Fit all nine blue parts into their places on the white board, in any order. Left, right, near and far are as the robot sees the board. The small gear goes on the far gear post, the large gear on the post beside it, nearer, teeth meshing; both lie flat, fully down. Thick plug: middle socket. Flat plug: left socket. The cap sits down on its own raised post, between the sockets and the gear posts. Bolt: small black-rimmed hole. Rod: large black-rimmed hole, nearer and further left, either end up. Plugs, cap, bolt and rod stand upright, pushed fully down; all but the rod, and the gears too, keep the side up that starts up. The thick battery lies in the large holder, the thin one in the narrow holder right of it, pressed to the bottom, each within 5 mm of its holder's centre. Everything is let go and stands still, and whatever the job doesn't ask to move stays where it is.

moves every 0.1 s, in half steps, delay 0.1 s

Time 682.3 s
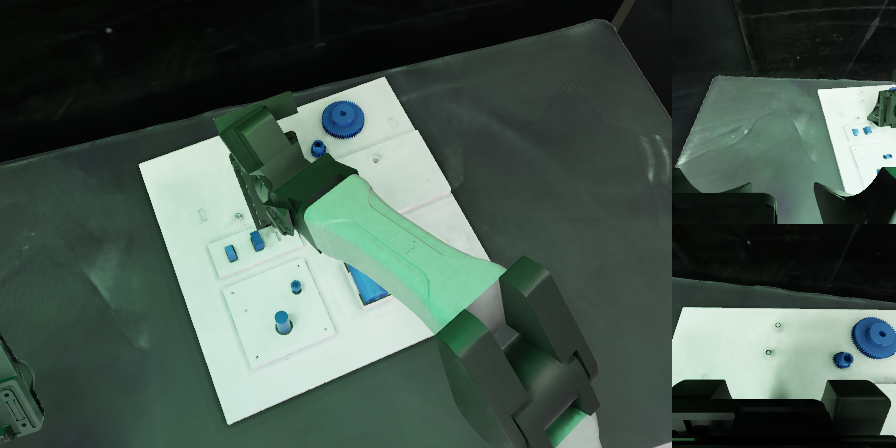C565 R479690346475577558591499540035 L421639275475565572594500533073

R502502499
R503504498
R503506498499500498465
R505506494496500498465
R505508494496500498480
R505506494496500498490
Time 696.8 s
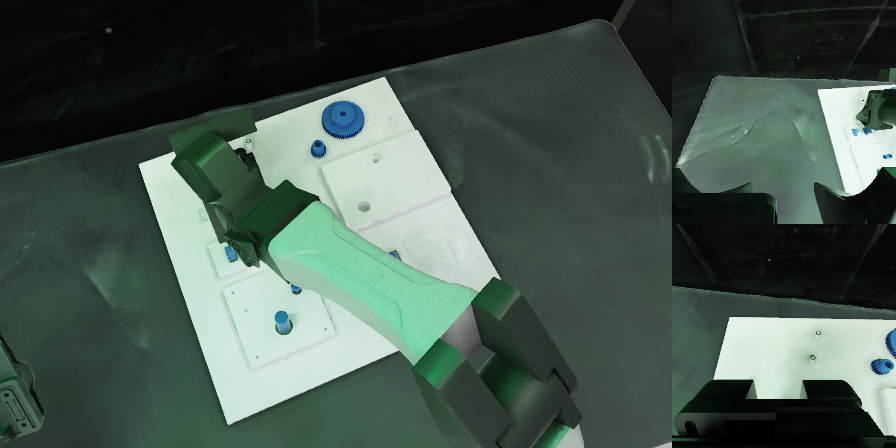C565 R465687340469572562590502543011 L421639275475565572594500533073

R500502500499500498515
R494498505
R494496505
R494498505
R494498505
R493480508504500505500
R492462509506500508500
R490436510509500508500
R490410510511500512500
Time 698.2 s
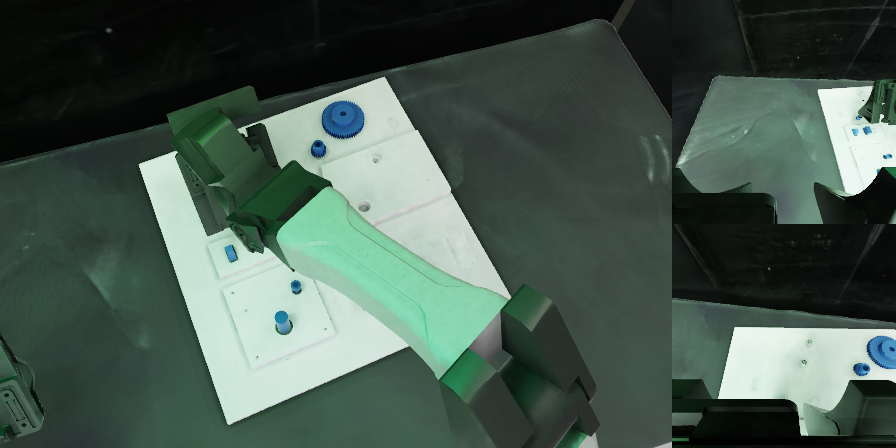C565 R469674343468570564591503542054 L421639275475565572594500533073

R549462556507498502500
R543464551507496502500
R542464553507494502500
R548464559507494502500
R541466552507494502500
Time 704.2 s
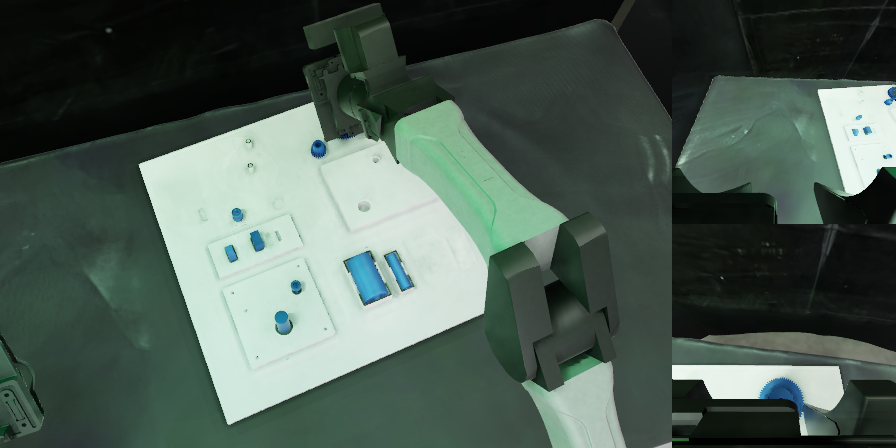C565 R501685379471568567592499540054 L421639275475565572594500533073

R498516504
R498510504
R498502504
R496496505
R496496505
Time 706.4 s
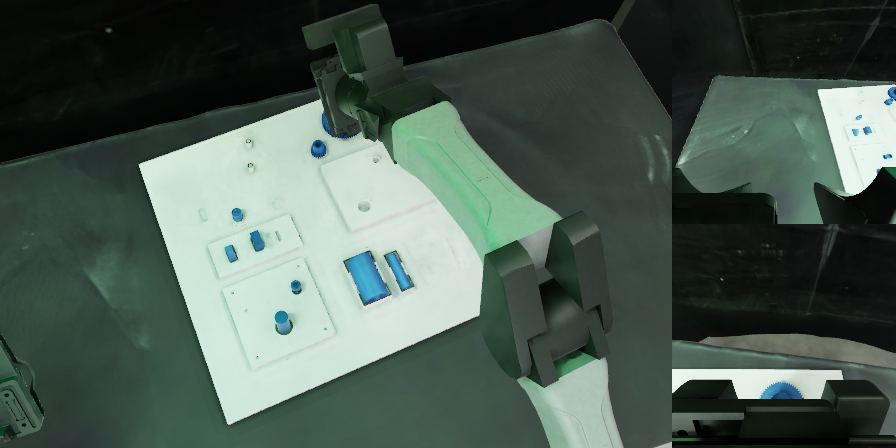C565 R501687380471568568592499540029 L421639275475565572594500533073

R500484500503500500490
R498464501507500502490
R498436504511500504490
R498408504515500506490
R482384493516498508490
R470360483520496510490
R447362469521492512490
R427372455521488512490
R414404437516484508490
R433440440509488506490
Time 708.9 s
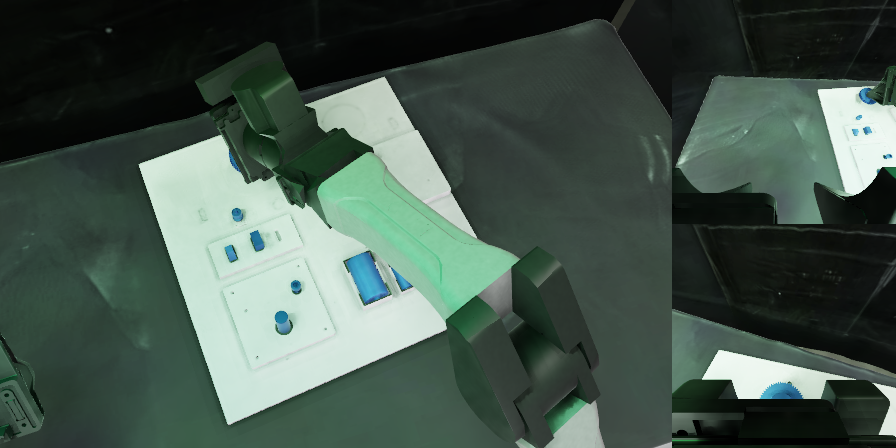C565 R470678359452560565581500559029 L421639275475565572594500533073

R497488482
R498492484500502500490
R500496483
R501496484
R501496484
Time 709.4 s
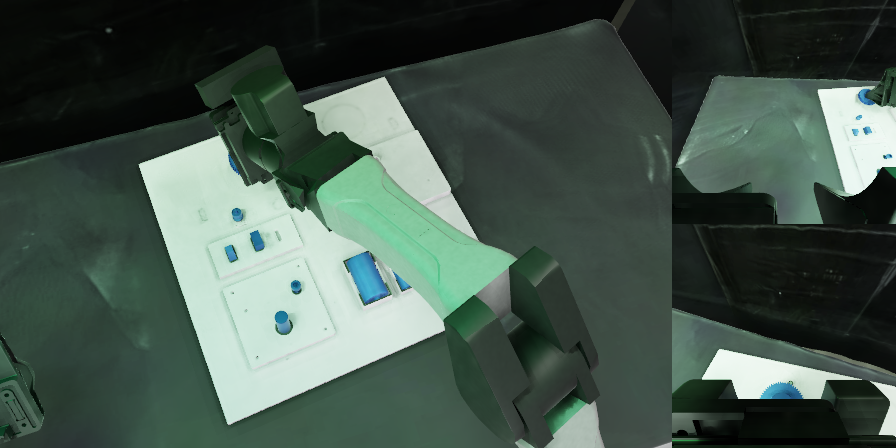C565 R470679359452559565581500559029 L421639275475565572594500533073

R501496484
R501494484
R501494484
R499488486
R497482490
R498482491
R498482491
R500482493
R500482493
R498482491
R498482491
R500482493
R498482491
R498482491
R498482491
R498482491
R500482493
R500482493
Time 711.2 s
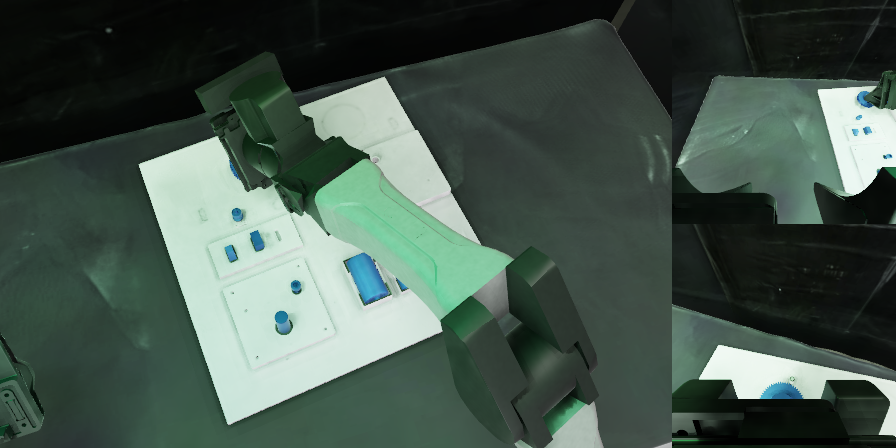C565 R470681358453561564581500559029 L421639275475565572594500533073

R499478496
R500474497
R500472500
R500472500
R500472500
R500472500
R500472500
R500472500
R500472500
R500472500
R500472500
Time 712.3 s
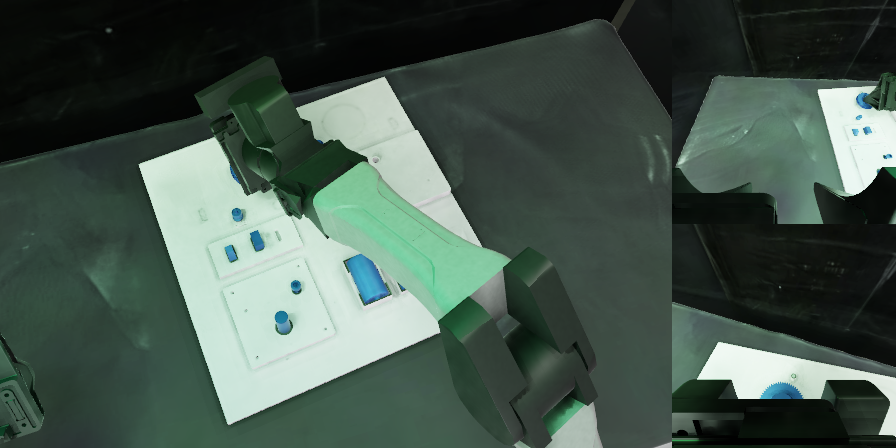C565 R470682357454561564581500559029 L421639275475565572594500533073

R500474500
R500482500
R499492498
hold
hold
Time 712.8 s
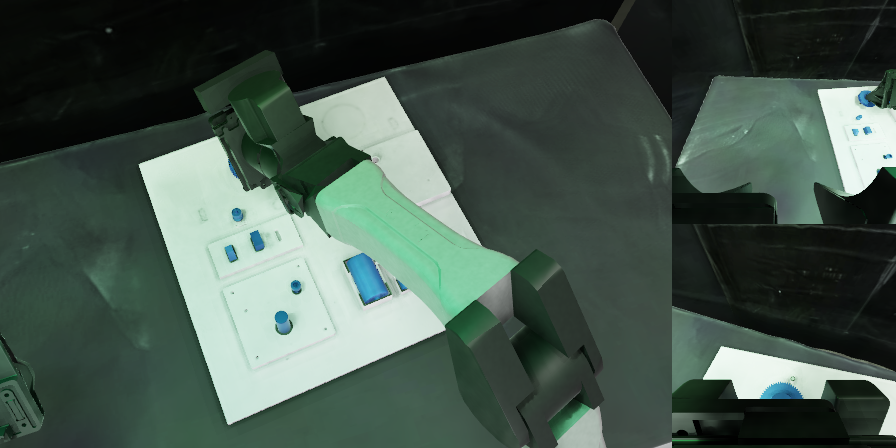C565 R470679357453560565581500558029 L421639275475565572594500533073

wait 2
R496502501
R492506503
R494506505
R496512505498500501490
R498518504
R498520504
R501528502496500498490
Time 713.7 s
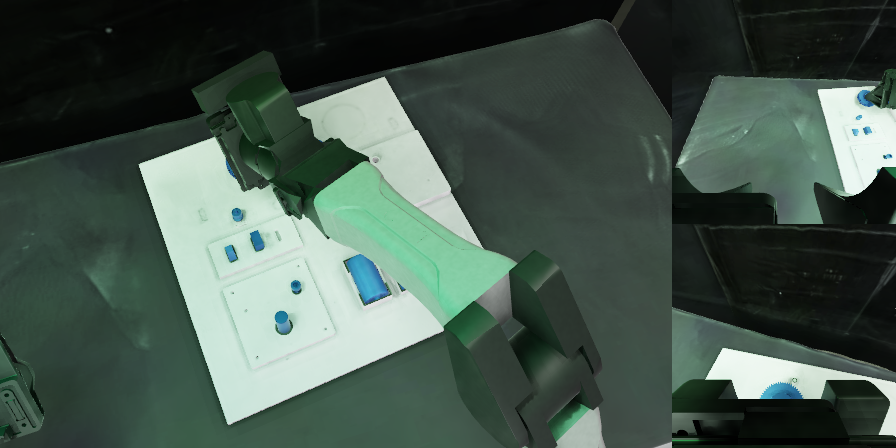C565 R469678357452559566581501558029 L421639275475565572594500533073

R502538499494500495490
R503538498494500495490
R503544498492500496490
R503550498491500494490
R503552498491500494490
R505556496491500494490
R505562496490500493490
R505564496490500493490
R505570496490500493490
R506576495488500491490
R506578495488500491490
R506582495487500490490
R506588495487500490490
R506588495487500490490
R508592494487500490490
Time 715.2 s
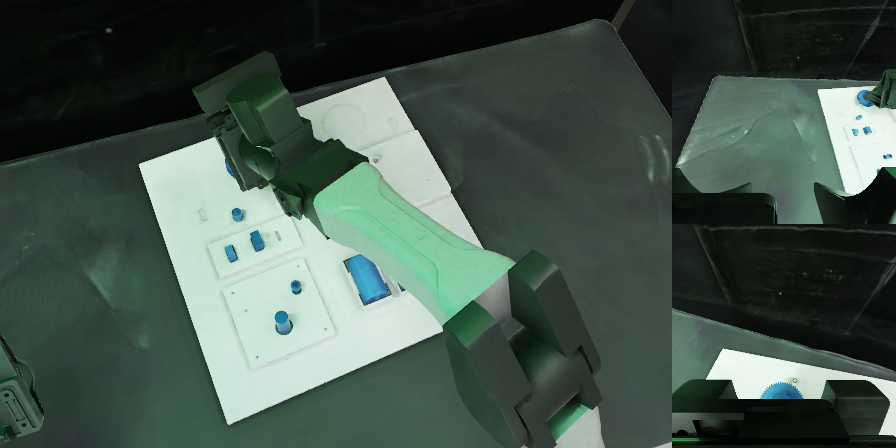C565 R469679357452559565581501558029 L421639275475565572594500533073

R508590494487500490490
R508590494487500490490
R508592494486500488490
R508594494486500488490
R508590494487500490490
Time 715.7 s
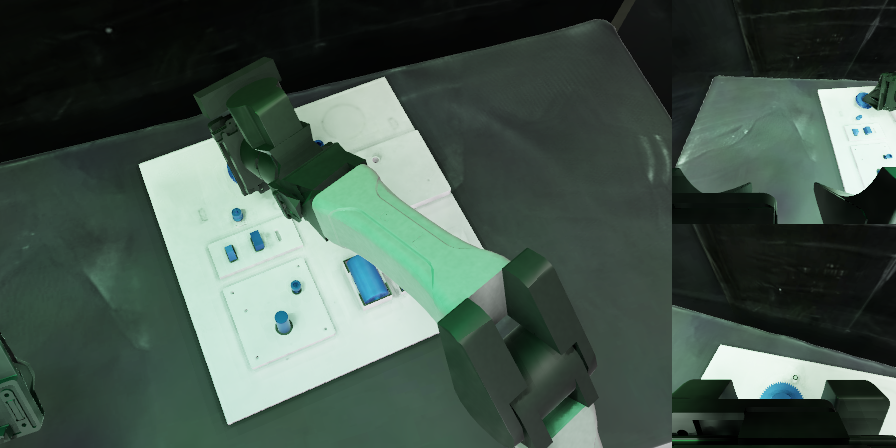C565 R469682357453560564581501558029 L421639275475565572594500533073

R508590494487500490490
R508596494486500488490
R508598494486500488490
R500500500500500500490
hold
R500504500
R500506500
R502512499
R502518499498500497490
R503520498
R503524498
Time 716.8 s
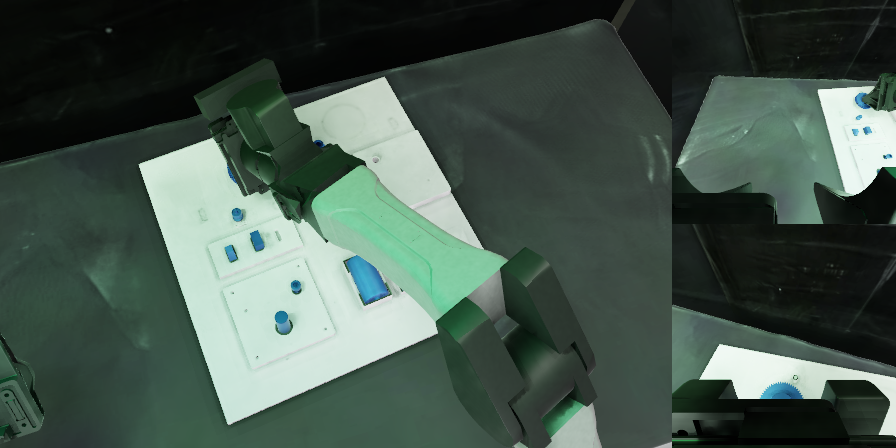C565 R469682357453560565582501558029 L421639275475565572594500533073

R503530498495500496490
R502532496495500496490
R504538495494500495490
R504544495492500493490
R504546495492500493490
R504550495492500493490
R504556495491500494490
R505558494490500493490
R505564494490500493490
R505570494488500491490
R507572492488498491490
R505576494488498491490
R505580494487498490490
R505580496490498490490
R504580499491500492490
R504580499491498492490
R506580501493498490490
R506580501493498490490
R506582501493498490490
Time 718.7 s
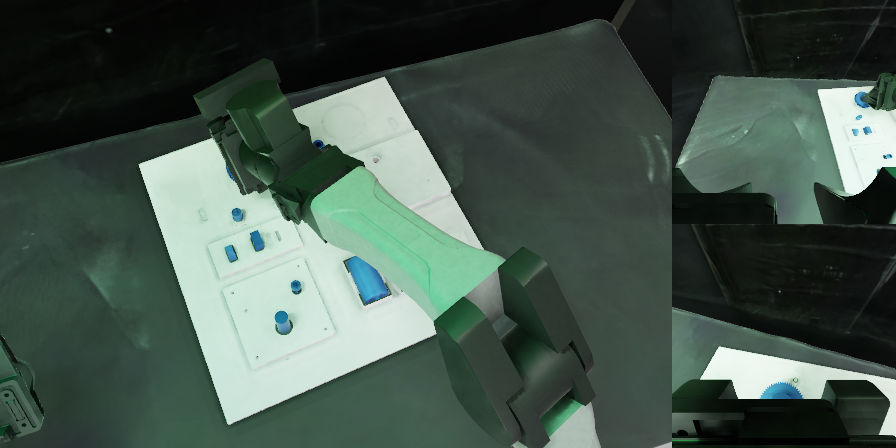C565 R468682358453559566582501558029 L421639275475565572594500533073

R507584500492498489490
R506586498492498489490
R508590494488498487490
R510592490486498488490
R510596490484498485490
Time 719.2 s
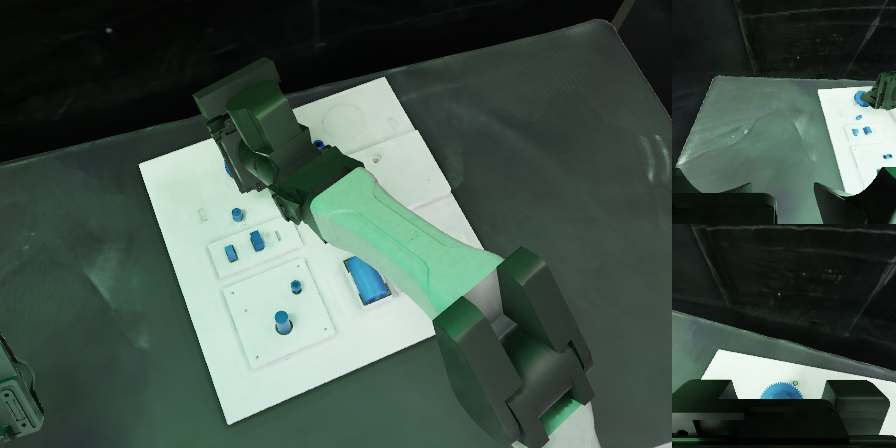C565 R468682359453557567582501557029 L421639275475565572594500533073

R510600490479498481490
R511602492477498479490
R510604493477498479490
R510608493475498479490
R511610492475498479490
R513616490476498481490
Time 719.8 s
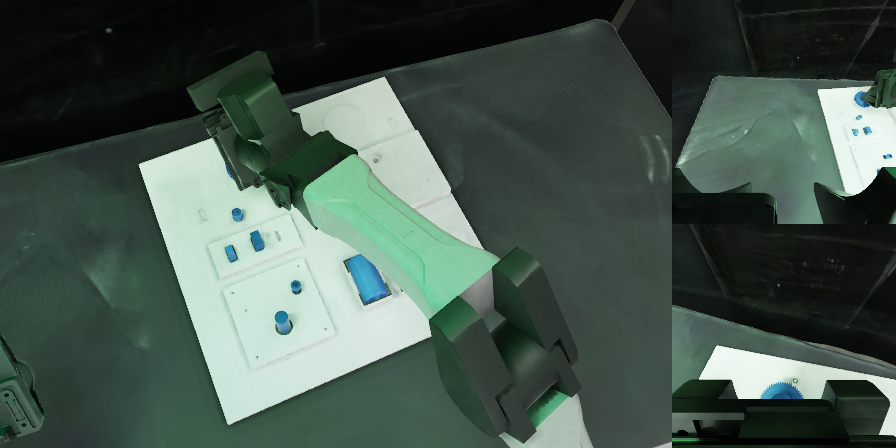C565 R468682359456565562582500557029 L421639275475565572594500533073

R513622488480498483490
R513624488480498483490
R516630485480498483490
R518634484479498481490
R520638483479498481490
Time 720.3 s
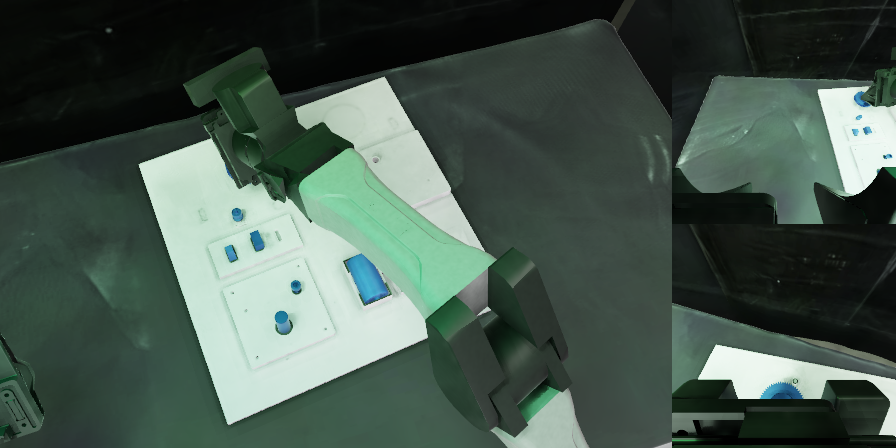C565 R468682359457566562582500557029 L421639275475565572594500533073

R519644481477498482490
R500500500500500500490
hold
R502506499
R502508499
R500492500501500502490
R500474500504500502490
R500450500506500505490
R500426503508500507490
R506424501513500510490
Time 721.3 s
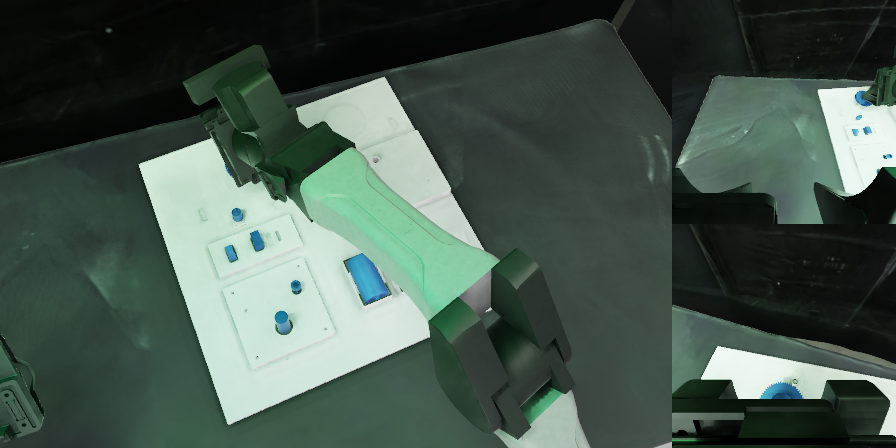C565 R468679359456565563582500557029 L421639275475565572594500533073

R510428497517500512490
R514466495512498509490
R515510494
R513542498496498495490
R510556497492498493490
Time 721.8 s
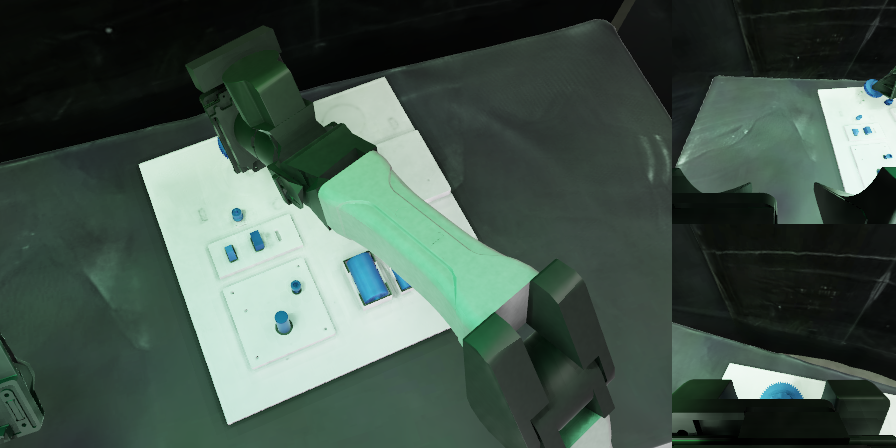C565 R469669358452555568582501557029 L421639275475565572594500533073

R507548502495498494490
R505548504495498494490
R507550502494498495490
R507554502494498495490
R506558501492498493490
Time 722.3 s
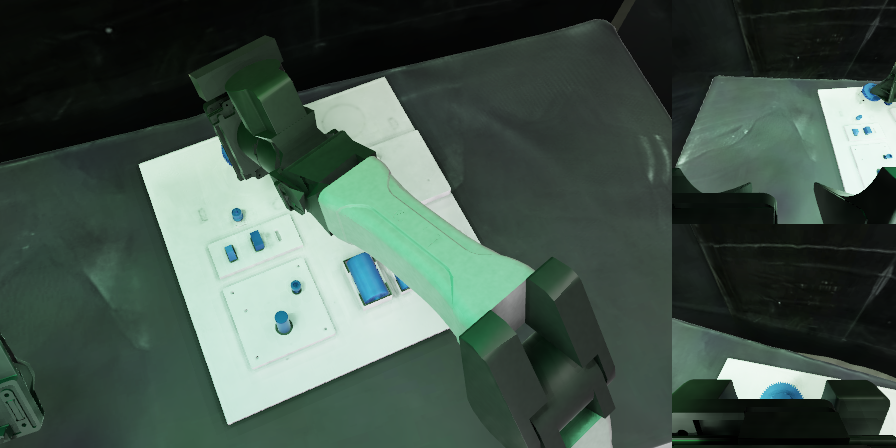C565 R469671357452555568582501557029 L421639275475565572594500533073

R504558502492498493490
R504554502492498493490
R505554504492498493490
R505554504492498493490
R505554504492498493490
R505554504494498492490
R504554502494498492490
R504554502494500495490
R504552502494500495490
R506554501492498493490
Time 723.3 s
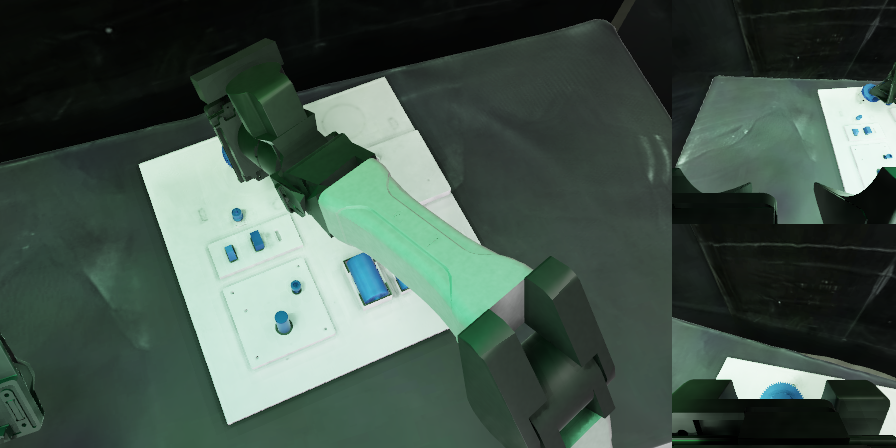C565 R469672358452555568582501557029 L421639275475565572594500533073

R506554501492498493490
R506552501492498493490
R506554501492500493490
R506552501492500493490
R506552501492498493490
R504552499492498493490
R504552502492498493490
R506552501492498493490
R506552501492500493490
R506552501492500493490
R506552501492498493490
R506552501492498493490
R504552502492498493490
R506552501492500493490
R506552501492500493490
R506552501492498493490
R506558501491498492490
R506566501491498492490
R506564501491500492490
R506568501491500492490
R506568501491500492490
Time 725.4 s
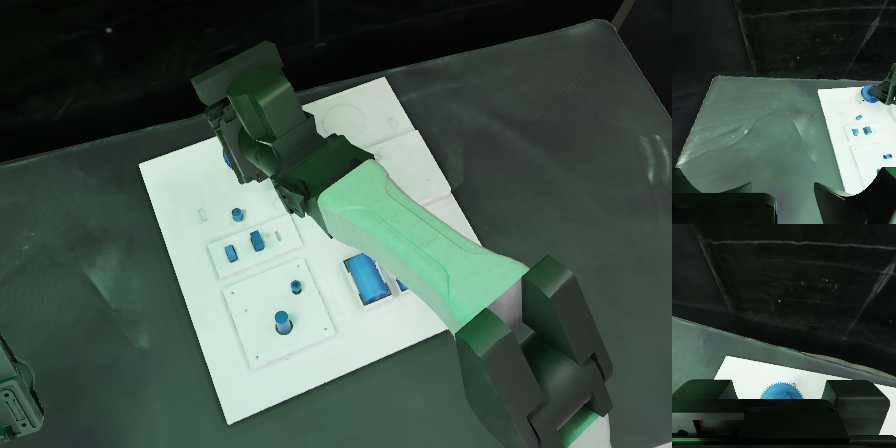C565 R469673357452556568582501557029 L421639275475565572594500533073

R506566501491498492490
R506568501491498492490
R506570501491498492490
R506564501493498490490
R506568501493498490490
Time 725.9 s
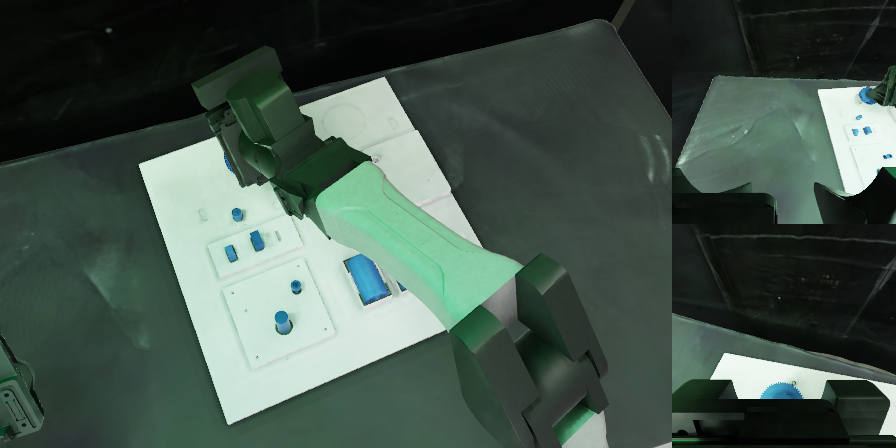C565 R469676357453557567582501557029 L421639275475565572594500533073

R506568501493500490490
R507566500491498492490
R508568501491500492490
R507570500491498492490
R507566500491498492490
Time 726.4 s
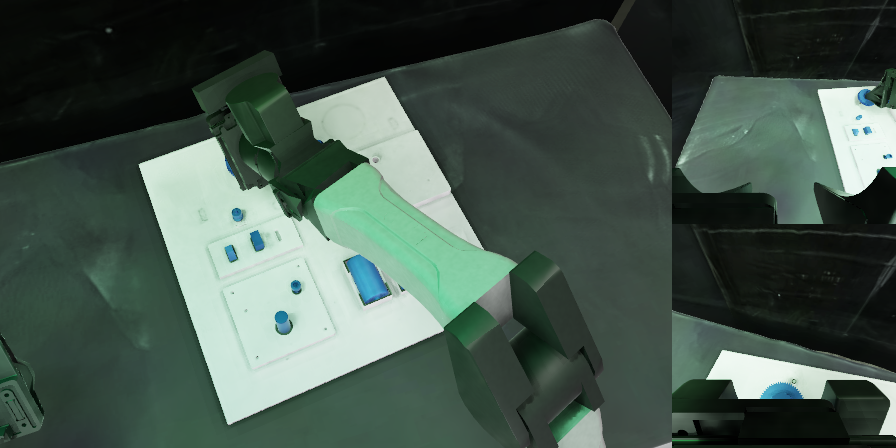C565 R469678358453558567582501557029 L421639275475565572594500533073

R507570500490498490490
R509570498492500489490
R507566500493500490490
R509564498493498490490
R510566500493500490490
